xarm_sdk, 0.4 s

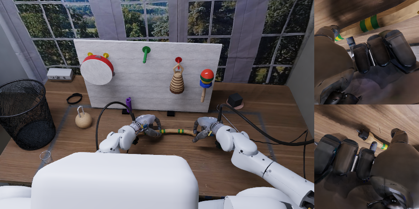R 532 -211 65, 2 26 -97, -98 20 3, 39, tips -48 -144 228, -43 -191 227, -17 -149 123, 4 -150 118, 19 -160 112. L 592 -52 23, 6 -43 -90, 99 13 0, 14, tips -65 148 221, -66 173 222, -34 144 125, -13 145 122, 3 152 114. Camera -144 -37 954, 71 0 -71, 0 -100 0
right.set_servo_cartesian([532.2, -211.2, 64.6, 178.3, 15.0, -101.9])
right.set_gripper_position(349)
right.move_thumb(-47.9, -143.9, 227.6)
right.move_index(-43.2, -191.3, 227.3)
right.move_middle(-16.7, -148.7, 122.8)
right.move_ring(3.8, -149.8, 117.8)
right.move_little(18.9, -159.9, 111.7)
left.set_servo_cartesian([592.3, -51.9, 23.2, 180.0, 26.0, 97.3])
left.set_gripper_position(130)
left.move_thumb(-65.0, 147.9, 220.9)
left.move_index(-65.5, 172.7, 222.2)
left.move_middle(-34.5, 144.2, 124.5)
left.move_ring(-12.6, 144.6, 121.8)
left.move_little(3.4, 152.5, 113.6)

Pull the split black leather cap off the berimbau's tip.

right.set_servo_cartesian([579.3, -250.0, 70.6, 178.3, 14.9, -103.5])
right.set_gripper_position(371)
right.move_thumb(-47.6, -144.5, 227.5)
right.move_index(-43.0, -190.5, 227.2)
left.set_gripper_position(0)
left.move_thumb(-65.1, 147.8, 221.0)
left.move_index(-65.4, 172.5, 222.1)
left.move_little(3.3, 152.6, 113.5)
